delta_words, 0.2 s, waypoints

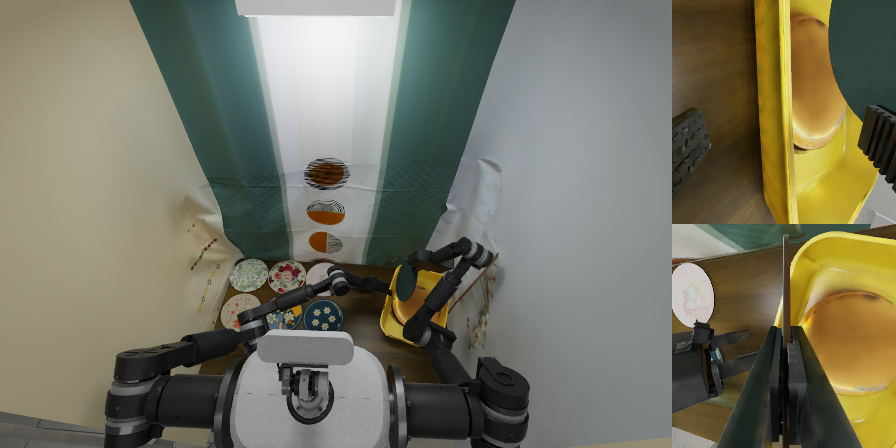R 305 1025 612, -29 92 27, 94 32 -9, 2. L 185 1172 583, 69 72 6, 70 -65 -31, 80. Camera 1276, -1 77 63, 100 1 0

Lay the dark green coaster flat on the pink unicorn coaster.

R right 0 tipaway 0 close 2 L left 4 up 1 away 1 tipaway 0 open 1
